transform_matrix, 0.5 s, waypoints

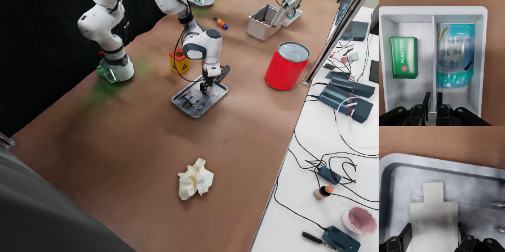R 498 -364 10, 0 0 -100, -3 -100 0, 68. L 660 645 40, 0 0 -100, 98 -22 0, 12. Camera 841 -1129 868, -29 48 -83, 86 52 0
right matrix: 1.000 -0.026 -0.005 0.498 -0.026 -1.000 0.004 -0.364 -0.005 -0.004 -1.000 0.010; gripper: 0.068
left matrix: 0.218 0.976 0.001 0.660 0.976 -0.218 0.003 0.645 0.003 0.001 -1.000 0.040; gripper: 0.012

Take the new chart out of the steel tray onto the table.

right matrix: 1.000 -0.026 -0.005 0.498 -0.026 -1.000 0.004 -0.363 -0.005 -0.004 -1.000 0.026; gripper: 0.029
left matrix: 0.217 0.976 0.002 0.659 0.976 -0.217 0.002 0.645 0.003 0.001 -1.000 0.059; gripper: 0.020
